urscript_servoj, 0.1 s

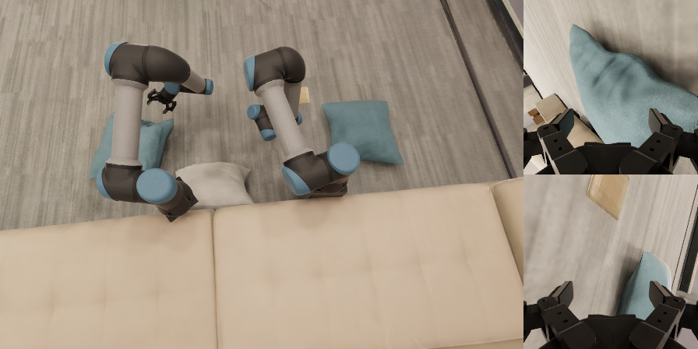R joints -247 -11 108 -189 -142 -6, 475 -274 137, 20 -76 -62, 22 -58 79, 85. L joints -136 -22 86 -118 -49 -22, 594 467 190, -25 76 -60, -26 -65 -71, 85. Camera -294 10 1534, 30 -5 -95, -15 -99 0
servoj([-4.3123, -0.1893, 1.8880, -3.3017, -2.4775, -0.1101]) # right
rq_move(0) # right
servoj([-2.3807, -0.3826, 1.5058, -2.0584, -0.8498, -0.3754]) # left
rq_move(0) # left

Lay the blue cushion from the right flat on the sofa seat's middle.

servoj([-4.2759, -0.2082, 1.8988, -3.2936, -2.4504, -0.1062]) # right
servoj([-2.3523, -0.3924, 1.5242, -2.1157, -0.8567, -0.2808]) # left
